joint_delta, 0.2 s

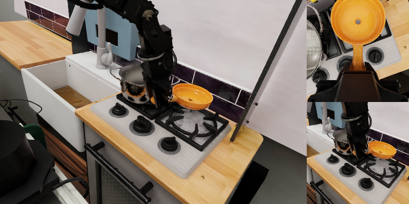R joints -24 -9 35 4 47 -6, 262 -105 108, 29 -9 -95, -34 -94 -1, 22. Camera -20 -309 314, 67 51 -53, 66 -74 12

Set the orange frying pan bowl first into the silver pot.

R597469412465669607478
